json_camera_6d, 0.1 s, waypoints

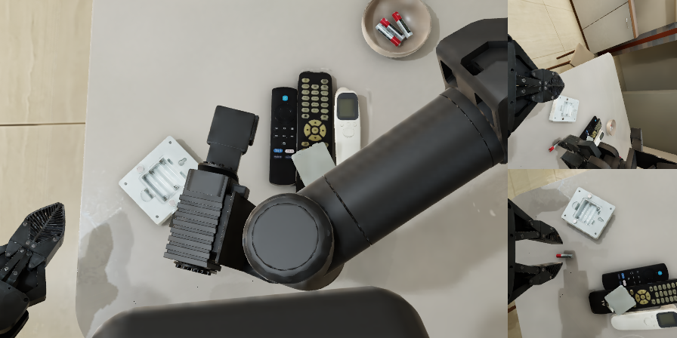R -42 92 809, -2 18 98, 97 24 -2, 40. L -238 56 739, 35 -71 62, 89 46 3, 0. Camera 869, 2 -18 -98
{"right": {"position": [-0.042, 0.092, 0.809], "rotation": [0.242, -0.953, 0.184, 0.970, 0.242, -0.023], "gripper": 0.040}, "left": {"position": [-0.238, 0.056, 0.739], "rotation": [0.302, -0.538, -0.787, 0.887, 0.460, 0.026], "gripper": 0.000}}

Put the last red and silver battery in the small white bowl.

{"right": {"position": [-0.043, 0.098, 0.829], "rotation": [0.235, -0.954, 0.184, 0.972, 0.236, -0.021], "gripper": 0.040}, "left": {"position": [-0.238, 0.056, 0.739], "rotation": [0.297, -0.540, -0.788, 0.890, 0.456, 0.023], "gripper": 0.000}}
